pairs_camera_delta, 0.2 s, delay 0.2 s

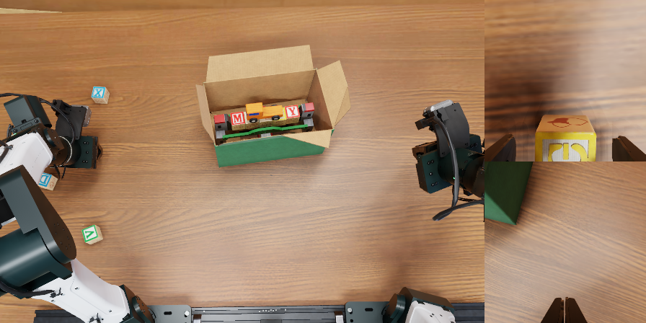R 312 -17 715, -20 -25 95, 93 -35 10, 0. L -350 -23 915, 4 -3 100, 100 7 -4, 54. Camera 882, -1 -33 -94

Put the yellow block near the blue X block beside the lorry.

R: position x=+0 y=+0 z=+0 | L: position x=-1 y=+2 z=+3 rotation rx=-0.2 ry=+0.2 rz=+0.0 grip=+1
